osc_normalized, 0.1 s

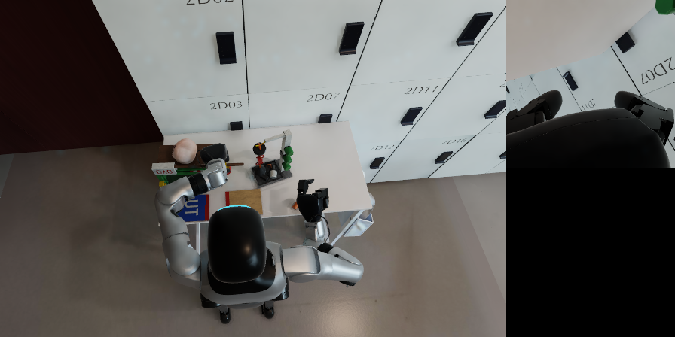R 275 -259 129, 76 -53 -39, 65 57 50, 57, tips -18 50 129, -20 117 126, -50 44 58. L 378 46 150, 2 -26 -97, 100 -1 2, 28, tips 9 65 123, 11 101 130, 46 41 54. Camera -126 -34 1085, 46 -1 -89, -7 -100 -2

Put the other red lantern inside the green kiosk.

[0.000, 0.000, 0.000, 0.000, 0.000, 0.000, -0.32, 0.000, 0.000, 0.000, 0.000, 0.000, 0.000, 0.000, 0.000, 0.000, -0.003, -0.016, 0.004, 0.000, 0.000, 0.000, 1.00, 0.000, 0.000, 0.000, 0.000, 0.000, 0.000, 0.000, 0.000, 0.000]
